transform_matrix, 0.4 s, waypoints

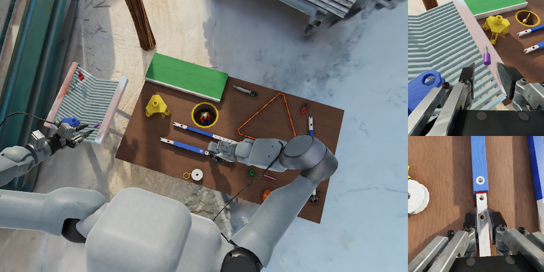R 361 -37 169, -1 49 -87, 100 1 -1, 14. L 274 465 364, 69 -35 -63, -40 -91 6, 32. Camera 115 -83 1541, 23 7 -97, 30 -95 0
right matrix: -0.007 1.000 -0.013 0.361 0.873 0.012 0.487 -0.037 0.487 -0.008 -0.873 0.169; gripper: 0.014
left matrix: 0.597 -0.402 0.694 0.274 -0.214 -0.914 -0.345 0.465 0.773 0.057 -0.632 0.364; gripper: 0.032

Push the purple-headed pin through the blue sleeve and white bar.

right matrix: -0.007 1.000 -0.012 0.361 0.874 0.012 0.486 -0.037 0.486 -0.007 -0.874 0.168; gripper: 0.000
left matrix: 0.597 -0.401 0.695 0.293 -0.211 -0.914 -0.346 0.453 0.774 0.060 -0.630 0.348
